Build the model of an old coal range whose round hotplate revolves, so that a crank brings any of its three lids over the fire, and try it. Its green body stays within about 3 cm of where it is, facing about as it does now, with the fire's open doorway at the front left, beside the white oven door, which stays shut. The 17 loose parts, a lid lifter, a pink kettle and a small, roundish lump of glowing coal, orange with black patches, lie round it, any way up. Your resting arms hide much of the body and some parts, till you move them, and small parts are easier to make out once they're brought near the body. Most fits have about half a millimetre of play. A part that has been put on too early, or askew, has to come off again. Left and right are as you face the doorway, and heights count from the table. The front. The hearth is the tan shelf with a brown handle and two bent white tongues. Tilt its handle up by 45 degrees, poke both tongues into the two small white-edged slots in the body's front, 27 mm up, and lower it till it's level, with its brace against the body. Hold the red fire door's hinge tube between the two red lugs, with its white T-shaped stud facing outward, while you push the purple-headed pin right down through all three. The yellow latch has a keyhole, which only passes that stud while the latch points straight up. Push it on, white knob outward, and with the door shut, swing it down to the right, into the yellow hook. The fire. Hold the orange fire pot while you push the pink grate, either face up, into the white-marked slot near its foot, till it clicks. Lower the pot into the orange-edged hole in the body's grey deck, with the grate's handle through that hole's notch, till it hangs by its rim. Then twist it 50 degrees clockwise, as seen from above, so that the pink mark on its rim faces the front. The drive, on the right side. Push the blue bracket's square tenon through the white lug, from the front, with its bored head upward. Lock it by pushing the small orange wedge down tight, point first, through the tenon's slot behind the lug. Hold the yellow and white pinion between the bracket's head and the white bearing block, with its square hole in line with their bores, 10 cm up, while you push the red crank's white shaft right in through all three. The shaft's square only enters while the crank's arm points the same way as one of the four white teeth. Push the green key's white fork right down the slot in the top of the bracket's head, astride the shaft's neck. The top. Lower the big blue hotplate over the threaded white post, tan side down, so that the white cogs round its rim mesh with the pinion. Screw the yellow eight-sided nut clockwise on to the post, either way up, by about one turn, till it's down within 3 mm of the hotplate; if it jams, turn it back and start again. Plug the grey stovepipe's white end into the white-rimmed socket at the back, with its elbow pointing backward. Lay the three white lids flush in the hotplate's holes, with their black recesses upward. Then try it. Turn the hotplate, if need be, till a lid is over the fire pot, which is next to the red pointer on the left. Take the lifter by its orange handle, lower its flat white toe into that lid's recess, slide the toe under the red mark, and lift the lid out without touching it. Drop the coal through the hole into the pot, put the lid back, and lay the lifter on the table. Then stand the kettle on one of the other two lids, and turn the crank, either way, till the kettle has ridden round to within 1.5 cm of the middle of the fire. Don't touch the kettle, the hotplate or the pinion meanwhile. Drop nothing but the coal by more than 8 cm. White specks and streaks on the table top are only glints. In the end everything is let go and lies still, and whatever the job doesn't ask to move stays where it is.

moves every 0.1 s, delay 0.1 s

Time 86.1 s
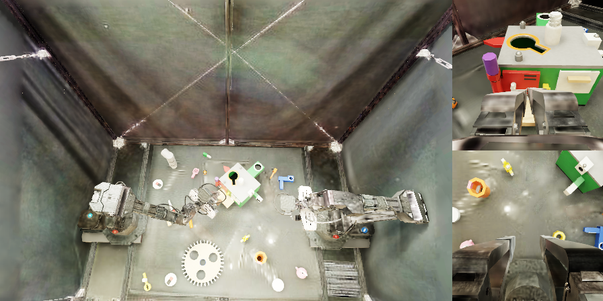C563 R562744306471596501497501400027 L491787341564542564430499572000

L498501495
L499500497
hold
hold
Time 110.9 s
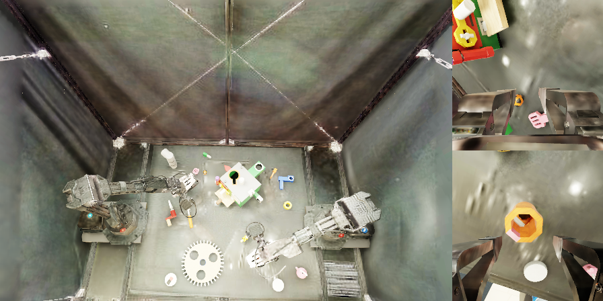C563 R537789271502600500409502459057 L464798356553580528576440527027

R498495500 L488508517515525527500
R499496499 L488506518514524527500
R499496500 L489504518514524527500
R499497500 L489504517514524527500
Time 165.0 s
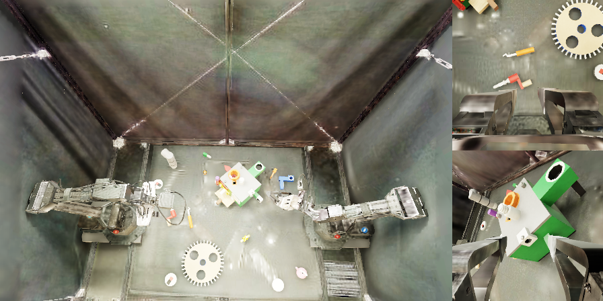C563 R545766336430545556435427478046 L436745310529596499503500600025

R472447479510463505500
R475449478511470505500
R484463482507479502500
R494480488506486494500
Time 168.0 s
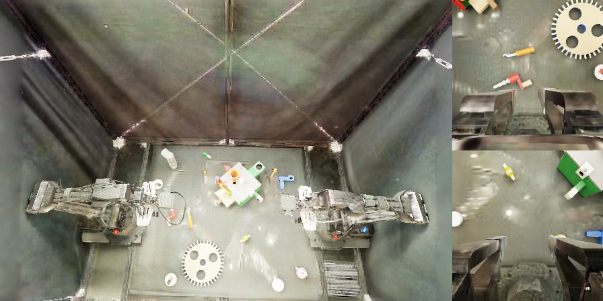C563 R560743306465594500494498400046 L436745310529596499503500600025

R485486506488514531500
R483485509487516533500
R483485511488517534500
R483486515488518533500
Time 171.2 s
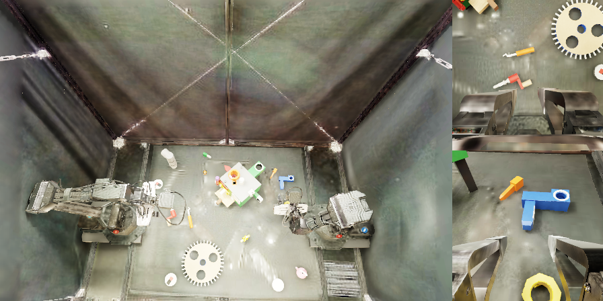C563 R570802344495554584400499495046 L436745310529596499503500600025

R504499501
R504499501
R503499501
R503499501
R503499500
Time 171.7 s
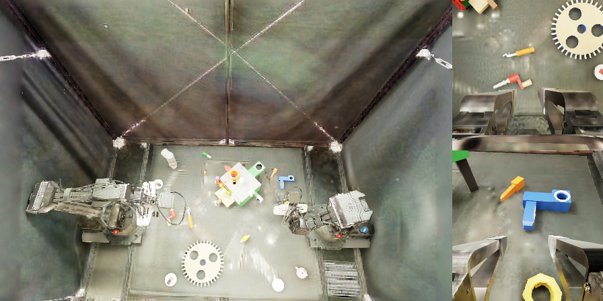C563 R570802344495554584400499494046 L436745310529596499503500600025

R502499500
hold
hold
hold
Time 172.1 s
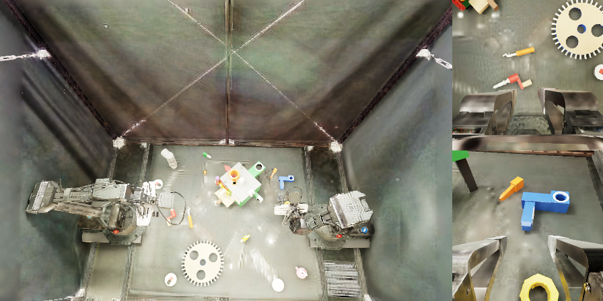C563 R570801344495553584400500494046 L436745310529596499503500600025

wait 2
R503505507500498499500
R505510514501497498500
R504514520
R502516522
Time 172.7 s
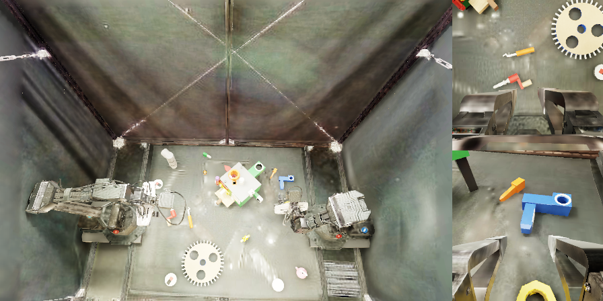C563 R571803347492553585400501490046 L436745310529596499503500600025

R498512518499500501500
R496509513
R497505507
R498503503
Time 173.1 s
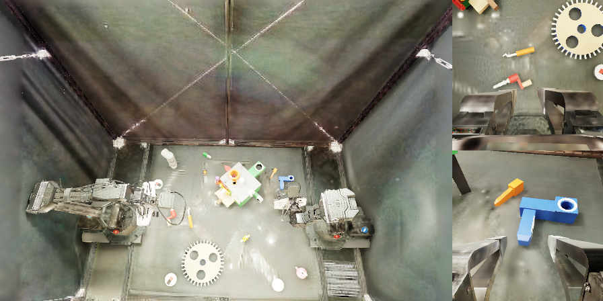C563 R570806353492553585401501490046 L436745310529596499503500600025

R499502501
R499503500
R500503500
R499502500
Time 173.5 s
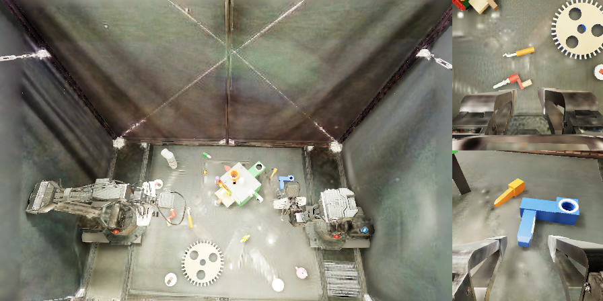C563 R570806353492553585401501489046 L436745310529596499503500600025

hold
hold
hold
R500500501500501501460
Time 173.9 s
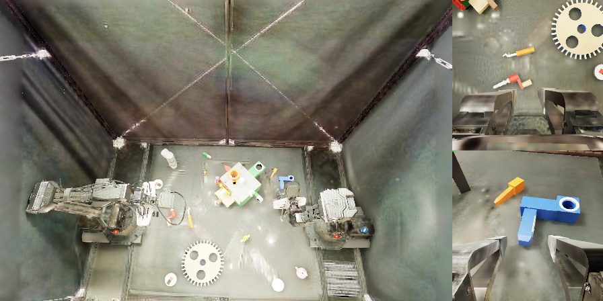C563 R570807353492553584401501489046 L436745310529596499503500600025

R500500501500500501460
R500500500500500500469
R500500500500500500486
R500500500500500500486
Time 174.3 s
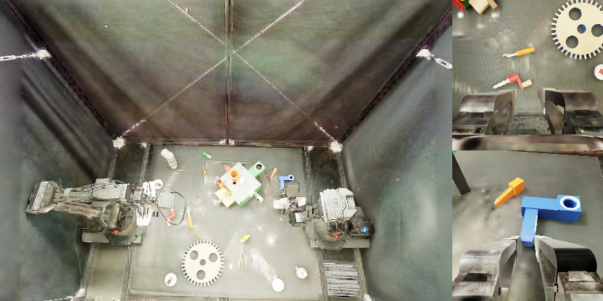C563 R570807353492553584400500490015 L436745310529596499503500600025

R500500500500500500486
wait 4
R500500500500500500532
R500500500500500500532
R500500500500500500524
R500500500500500500505
hold
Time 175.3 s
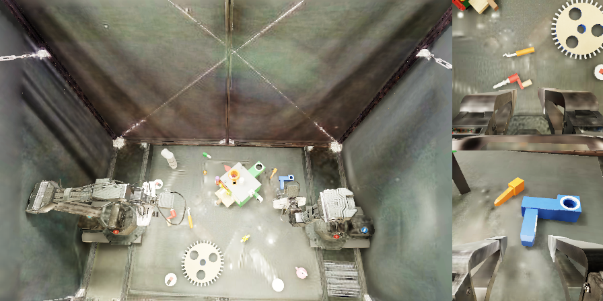C563 R570807353492553584400500490045 L436745310529596499503500600025

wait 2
R502497496
R503494492
R501487481
R501481472500499501500
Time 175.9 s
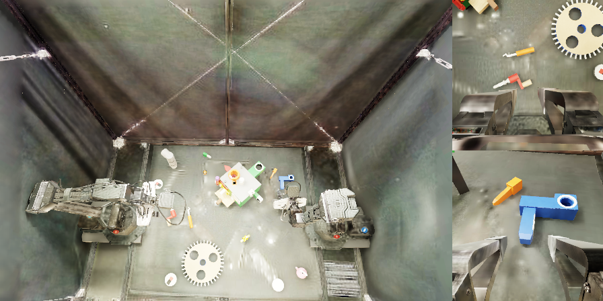C563 R571806352493553584400500491045 L436745310529596499503500600025

R502483474
R503488481
R503492489
R502494491
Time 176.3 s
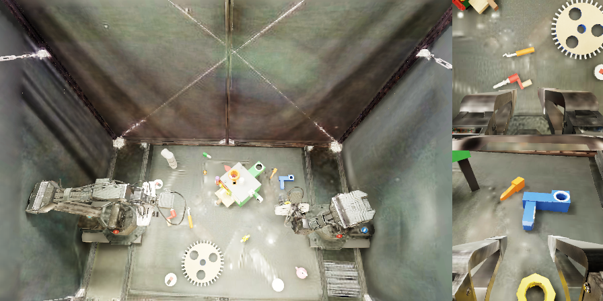C563 R571801344492553584400499491045 L436745310529596499503500600025

R502494492
R500494492
R499494492
R499495493
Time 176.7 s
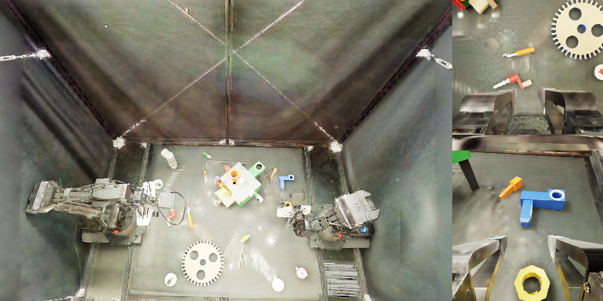C563 R572799341493553584400499492045 L436745310529596499503500600025

R498497495
R498498497
R498498498
R498498499
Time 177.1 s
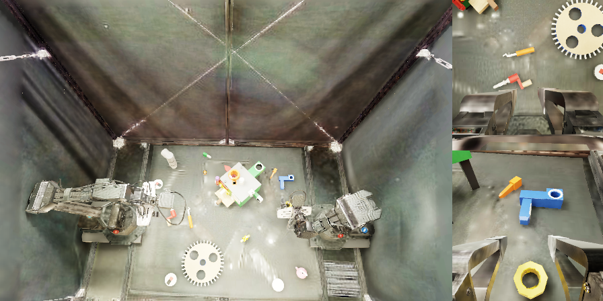C563 R573799340493553584400499492045 L436745310529596499503500600025

R497498499
R497498499
R498499499
R498499499
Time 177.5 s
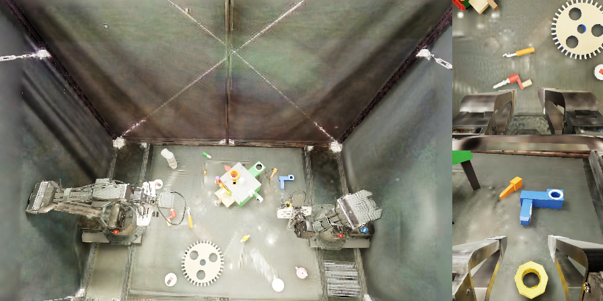C563 R572799340492553584400499491045 L436745310529596499503500600025

R498499499
hold
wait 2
R488488501497503509500
R475476502494507519500
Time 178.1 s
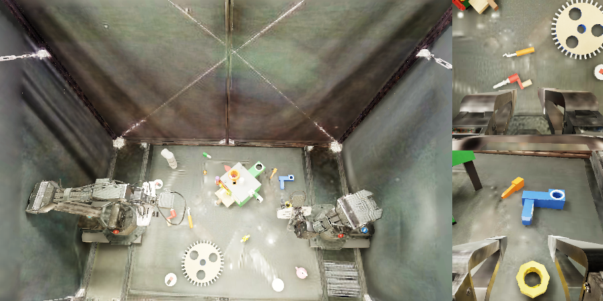C563 R571798340491553584400498491045 L436745310529596499503500600025

R465461502491508528500
R461453501490507533500
R465456498490497532500
R470462497490489530500
